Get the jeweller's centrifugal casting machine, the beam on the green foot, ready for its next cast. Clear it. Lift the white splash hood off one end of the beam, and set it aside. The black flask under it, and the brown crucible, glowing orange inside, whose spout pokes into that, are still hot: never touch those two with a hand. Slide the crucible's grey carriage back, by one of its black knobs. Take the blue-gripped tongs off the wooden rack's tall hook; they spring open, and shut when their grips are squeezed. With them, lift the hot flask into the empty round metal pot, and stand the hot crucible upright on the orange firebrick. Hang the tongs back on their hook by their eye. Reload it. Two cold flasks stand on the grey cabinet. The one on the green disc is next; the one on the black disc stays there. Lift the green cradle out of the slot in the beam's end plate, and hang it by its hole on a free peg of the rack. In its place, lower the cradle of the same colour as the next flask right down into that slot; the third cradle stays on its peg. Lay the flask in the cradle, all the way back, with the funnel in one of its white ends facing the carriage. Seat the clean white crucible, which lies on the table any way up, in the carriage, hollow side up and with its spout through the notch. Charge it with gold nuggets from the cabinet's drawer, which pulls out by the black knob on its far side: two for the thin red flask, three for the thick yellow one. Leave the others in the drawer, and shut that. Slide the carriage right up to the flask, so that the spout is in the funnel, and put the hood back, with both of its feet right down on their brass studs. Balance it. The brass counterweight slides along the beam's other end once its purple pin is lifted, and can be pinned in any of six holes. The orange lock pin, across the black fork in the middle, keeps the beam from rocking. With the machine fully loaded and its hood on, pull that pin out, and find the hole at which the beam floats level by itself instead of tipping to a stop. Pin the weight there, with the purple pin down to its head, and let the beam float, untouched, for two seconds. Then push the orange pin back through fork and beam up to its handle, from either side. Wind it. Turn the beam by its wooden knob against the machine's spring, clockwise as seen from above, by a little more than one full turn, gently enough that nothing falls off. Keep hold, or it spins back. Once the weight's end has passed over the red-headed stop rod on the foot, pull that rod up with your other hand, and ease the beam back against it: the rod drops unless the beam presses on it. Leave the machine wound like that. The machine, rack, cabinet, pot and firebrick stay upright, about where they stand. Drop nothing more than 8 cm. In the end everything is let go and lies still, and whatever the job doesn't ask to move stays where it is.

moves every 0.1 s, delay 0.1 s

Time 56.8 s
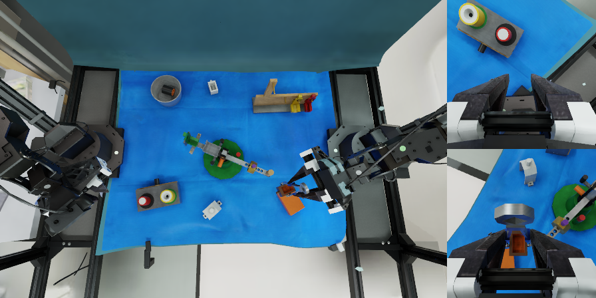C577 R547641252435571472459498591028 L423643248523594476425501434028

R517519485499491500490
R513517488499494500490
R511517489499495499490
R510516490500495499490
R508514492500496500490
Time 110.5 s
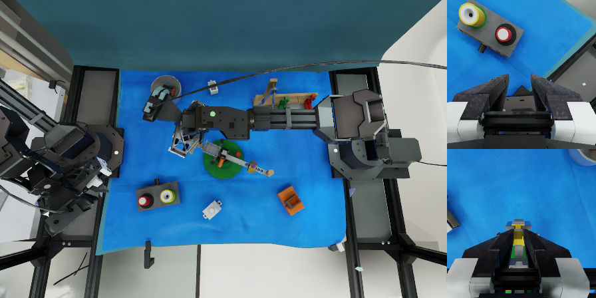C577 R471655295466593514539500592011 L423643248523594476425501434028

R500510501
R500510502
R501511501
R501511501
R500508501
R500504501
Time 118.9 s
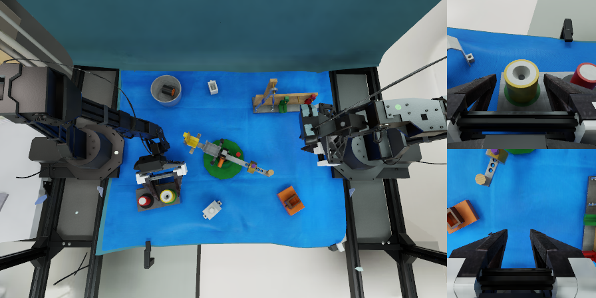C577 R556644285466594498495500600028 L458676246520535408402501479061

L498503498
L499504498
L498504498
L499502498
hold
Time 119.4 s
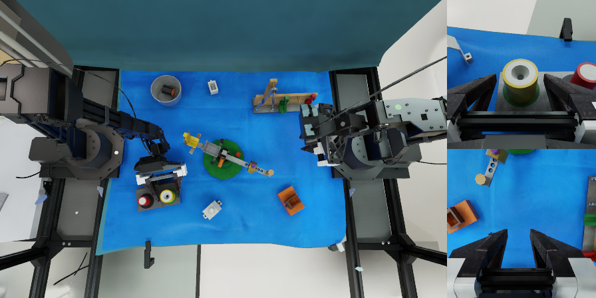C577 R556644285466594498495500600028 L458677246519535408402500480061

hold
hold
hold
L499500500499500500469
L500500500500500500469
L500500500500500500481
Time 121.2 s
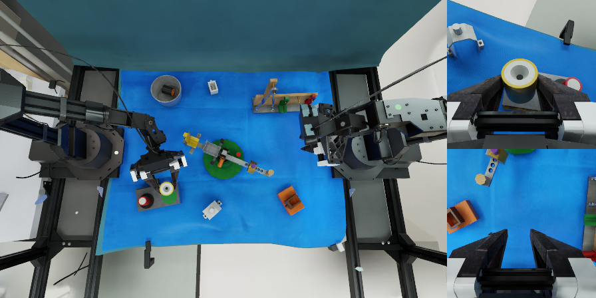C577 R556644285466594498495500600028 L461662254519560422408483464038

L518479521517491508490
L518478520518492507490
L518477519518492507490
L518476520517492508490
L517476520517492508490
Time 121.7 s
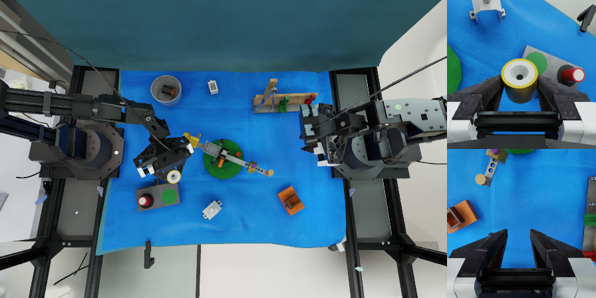C577 R556644285466594498495500600028 L466656263515581443419477446038

L518477520517492508490
L518478520517492509490
L518479520516492509490
L518479520516492509490
L519481520517492509490
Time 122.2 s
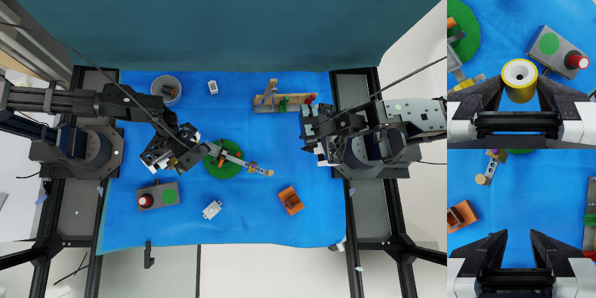C577 R556644285466594498495500600028 L471649272504594466431478431038

L518483519517492509490
L517488519517492509490
L517490520516492509490
L517496520516491509490
L517500520516491509490
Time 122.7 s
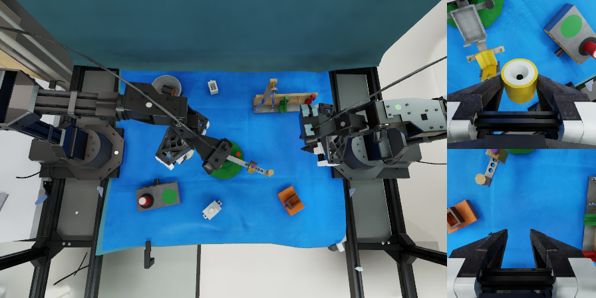C577 R556644285466594498495500600028 L476646280487599490445485418038

L517509519516492509490
L516512518515493508490
L513509513511495505490
L511508510509496502490
L510507508507497501490
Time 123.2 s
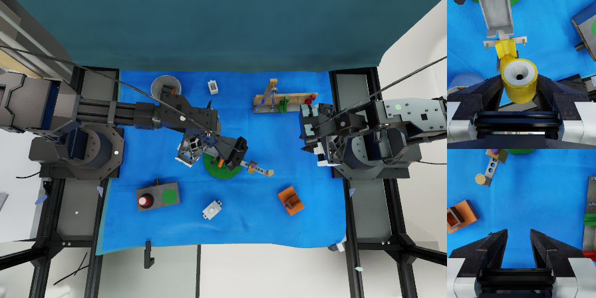C577 R556644285466594498495500600028 L479653287472596507456493411038

L510506507506497500490
L509504505505497500490
L509502505505498499490
L508501505504499499490
L509500504504498498490
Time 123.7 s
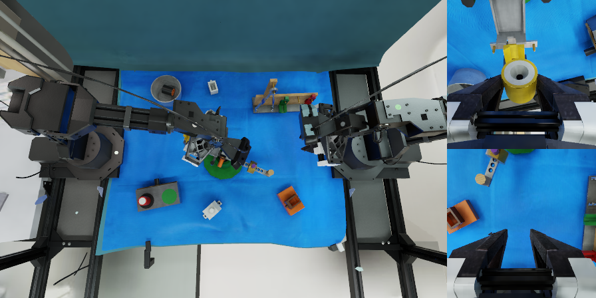C577 R556644285466594498495500600028 L481658289466593512459497409038

L508501504504498499490
L508500504503499498490
L507497503502499497490
L507495501502500497490
L507494502501500497490
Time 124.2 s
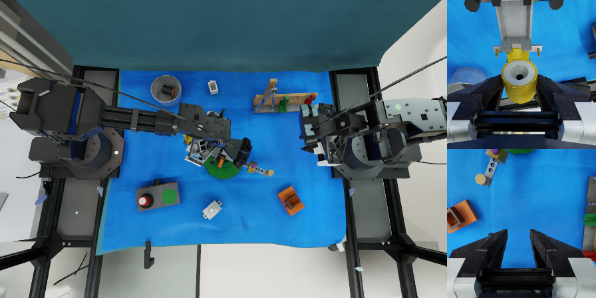C577 R556644285466594498495500600028 L481660290464592514461499408038

L507494501501500496490
L506493501501500496490
L506493501501500496490
L505493501501500497490
L504495500
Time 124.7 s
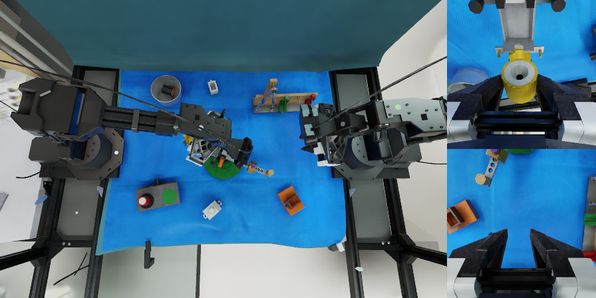C577 R556644285466594498495500600028 L482660290466593515461500408038

L502496499
L500497499
L500497500
L500497500
L500498500
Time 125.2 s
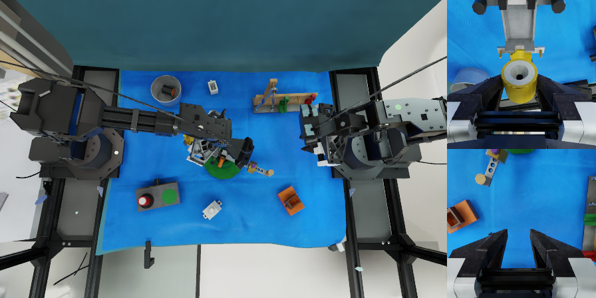C577 R556644285466594498495500600028 L483659290467593515460501408038

hold
hold
L495506502499501499490
L491512504
L490512504
L492514504
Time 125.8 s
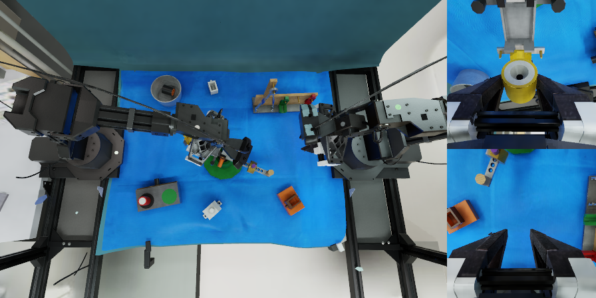C577 R556644285466594498495500600028 L481661290469594515460502408038

L493514504
L494514504
L495513504
L495511504
L495511504
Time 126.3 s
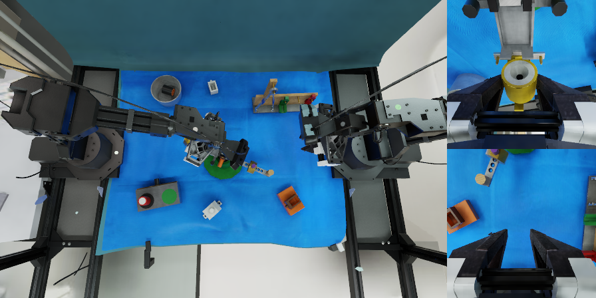C577 R556644285466594498495500600028 L481664290469594515459502409038

L494512503
L495512504
L495511504
L495508504
L496506503
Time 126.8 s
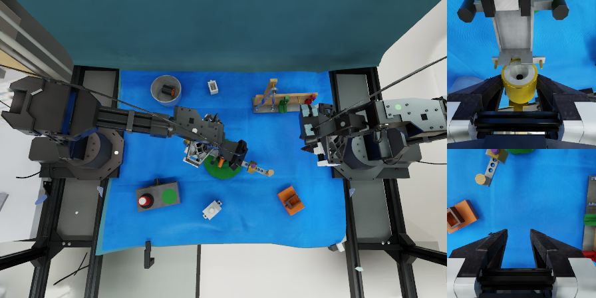C577 R556644285466594498495500600028 L480667290470594515459502409038

L496506504
L496506504
L496506503
L497505503
L498504503
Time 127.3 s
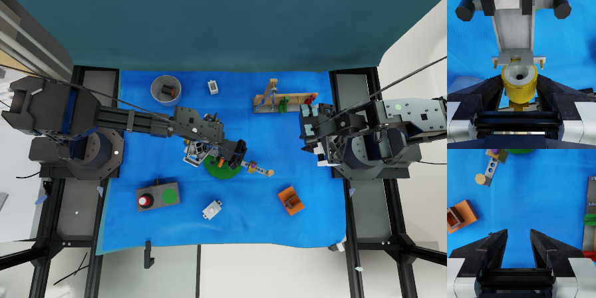C577 R556644285466594498495500600028 L479667291469594515459501409038

L499503501
L499503500
L500502500
hold
hold
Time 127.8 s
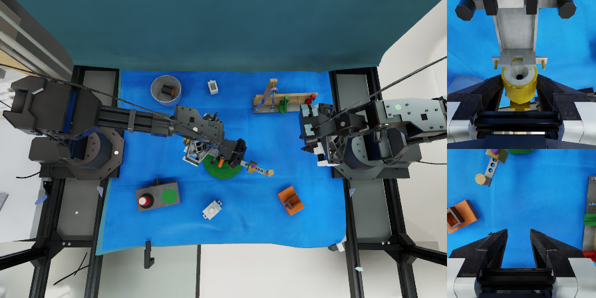C577 R556644285466594498495500600028 L479668292468594515460501408038

hold
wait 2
L498501501500501500490
L497502501
L497501501
L498499501
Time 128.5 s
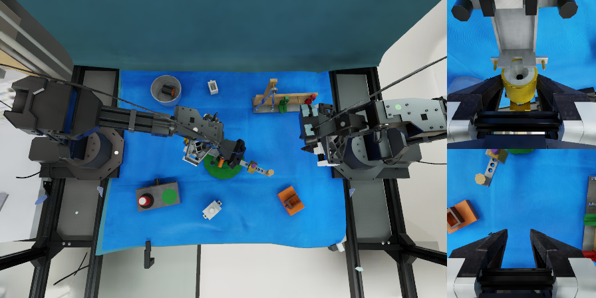C577 R556644285466594498495500600028 L478669292467593515459500409038

L499498501
L499498501
L499498501
L500497500
L499498501
L499497500
hold
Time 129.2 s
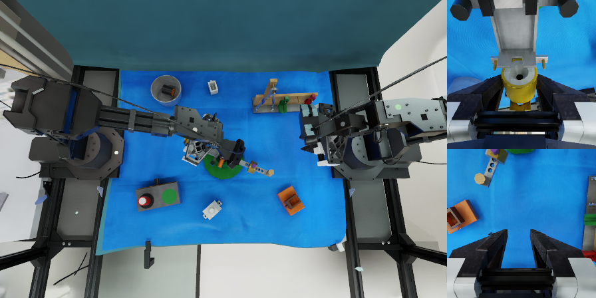C577 R556644285466594498495500600028 L478669292468594515459501409038

hold
hold
hold
hold
L500500500500500500519
L500500500499500500519
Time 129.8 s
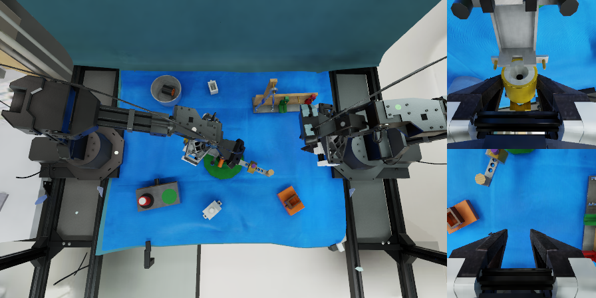C577 R556644285466594498495500600028 L478669292468594515459501409042

L500499499499500500513
hold
hold
hold
hold
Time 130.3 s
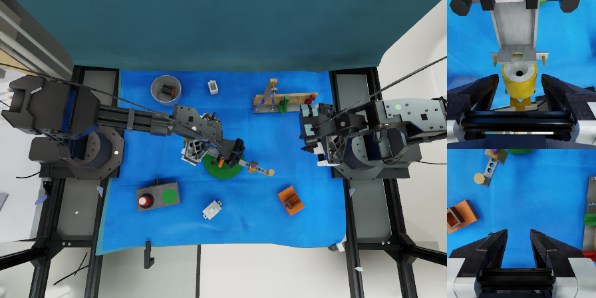C577 R556644285466594498495500600028 L478669292468593515459500409055

L501482500
L501464500
L502448501
L503443503500501498500
L507460518498507497500
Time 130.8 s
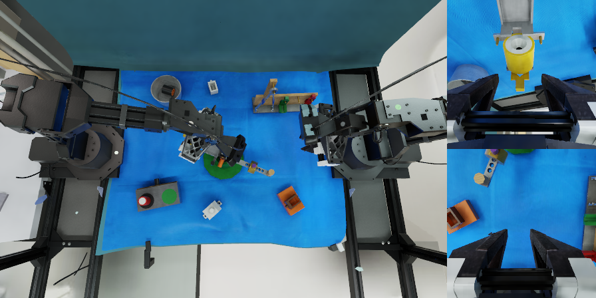C577 R556644285466594498495500600028 L478654292467593514458499409055

L510479532497513495500
L510493531497511495500
L510496533497511495500
L512497535496514495500
L510497530497511495500
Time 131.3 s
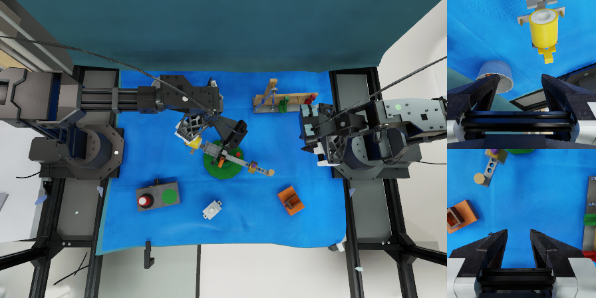C577 R556644285466594498495500600028 L481649305475596514440496420055

L511498533497511494500
L512498535496513494500
L511498531497511495500
L510500533496511495500
L513503534495514495500
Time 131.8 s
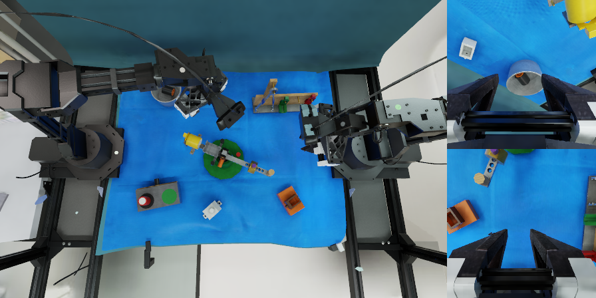C577 R556644285466594498495500600028 L484648319484598512426496433055

L511504530496511497500
L511510532496510497500
L512515532496513496500
L511515530496511496500
L510522528496510497500
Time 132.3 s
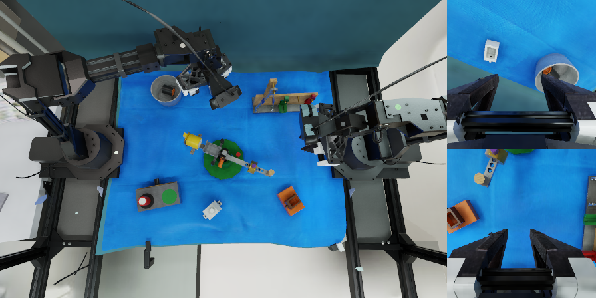C577 R556644285466594498495500600028 L487651334492599508414497450055

L511528526496510497500
L511533526496510497500
L510536524497509497500
L509539521497508497500
L507539517497507498500
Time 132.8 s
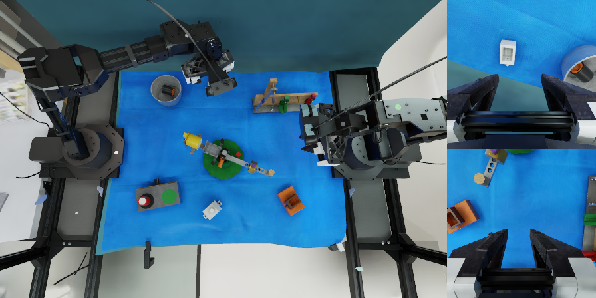C577 R556644285466594498495500600028 L490663345498600504407500464055

L503531510497504500500
L502527508497503500500
L502525506497503500500
L503525506498503500500
L502521506
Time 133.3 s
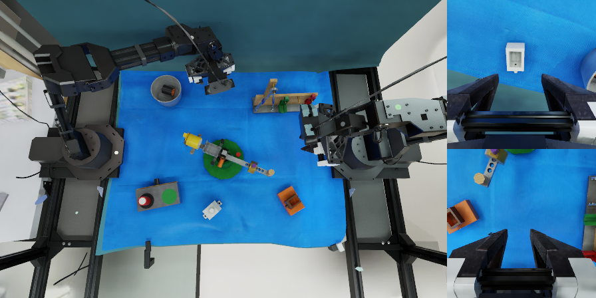C577 R556644285466594498495500600028 L491671349500600502405501470055

L502518504498502500500
L500517504
L501515503
L500515502498501501500
L501514501498502501500
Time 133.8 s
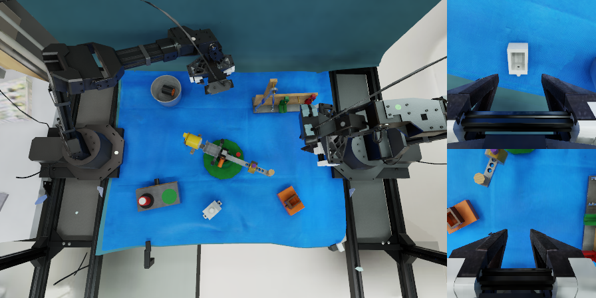C577 R556644285466594498495500600028 L492677351500600501404501473055

L501513502
L501510502
L501507502
L502506500
L501506500
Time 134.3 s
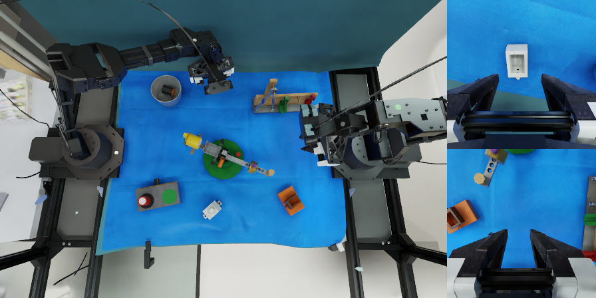C577 R556644285466594498495500600028 L492679352500600500404500474055

L501506500
L501503500
L501502499
hold
hold
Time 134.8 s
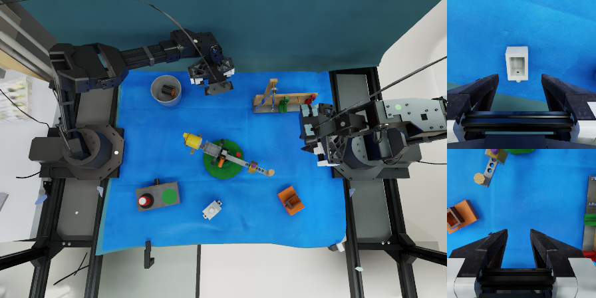C577 R556644285466594498495500600028 L492680352500600500404500473055

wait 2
L502507500
L502513501
L503515500
L502513499
L501511498499499500500
L500508497
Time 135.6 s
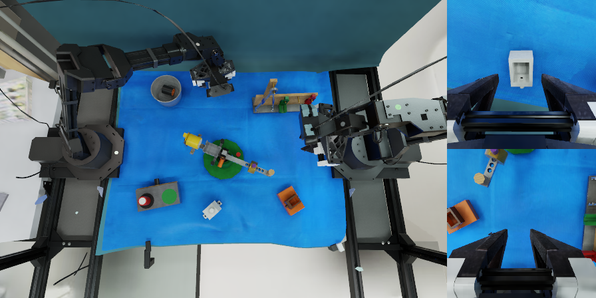C577 R556644285466594498495500600028 L493685352501600500404501473055

L499508498
L498510497
L497511498
L496511498
L497508497
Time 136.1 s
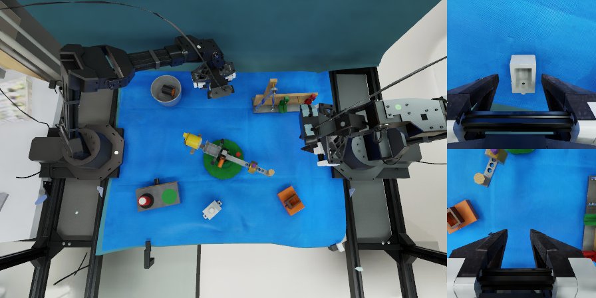C577 R556644285466594498495500600028 L494688352501600500404501473055

L497505498
L497503497
L496503498
L496503498
L497504497
L498502498
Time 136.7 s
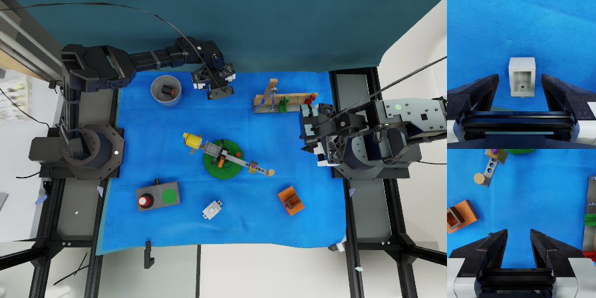C577 R556644285466594498495500600028 L493689352501600499404501473055

L499501498
hold
hold
hold
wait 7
L500499501500500500465
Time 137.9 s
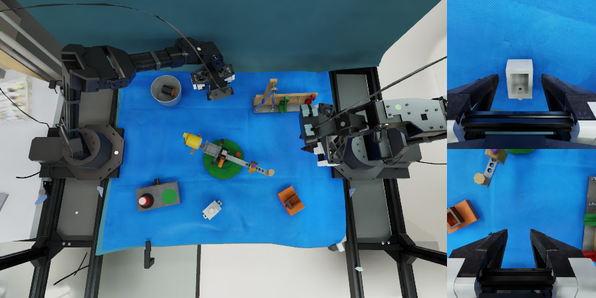C577 R556644285466594498495500600028 L493690352500600499404500473055

L500500500500500500465
L501500500500500500477
L501500500500500499491
L500499500500500500491
L500500500500500500491
L501486499
L500472499
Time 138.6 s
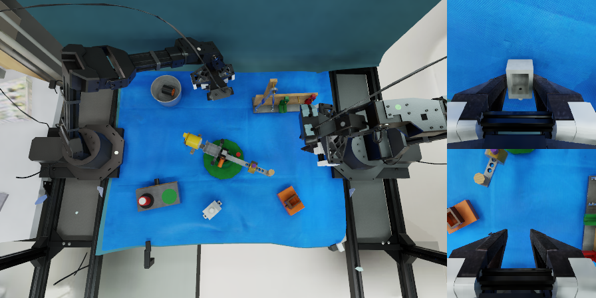C577 R556644285466594498495500600028 L492689352499600498404499473029

L501454492501497499490
L504440486502494498490
L505436477502492498490
L506435474502492498490
L505437471502491498490
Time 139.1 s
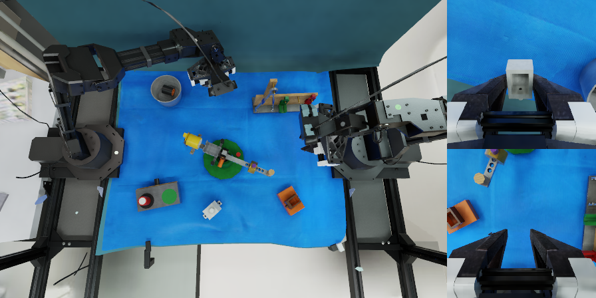C577 R556644285466594498495500600028 L492672346498600498407497464029

L504439470501489498490
L503447461501486498490
L503455454502484498490
L504469452502485498490
L503481454501486498490
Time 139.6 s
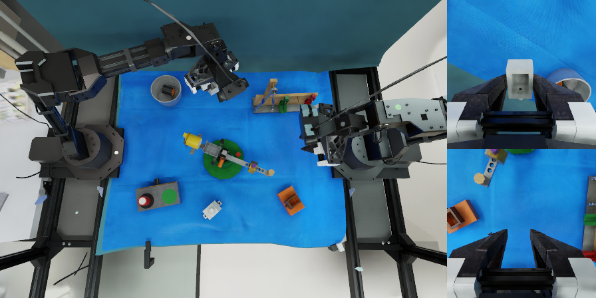C577 R556644285466594498495500600028 L494651328499600500419499441029

L501490462501488499490
L500493464501487499490
L501495462501487499490
L501496464501488499490
L501497463501488499490
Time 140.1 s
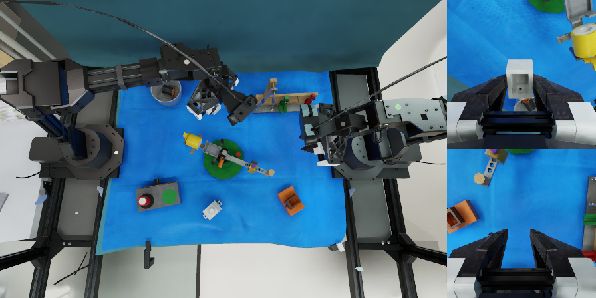C577 R556644285466594498495500600028 L495649310498600500434499425029

L501497461501487499490
L501497464501488499490
L501500463501488499490
L501503465500488499490
L501505466500489499490
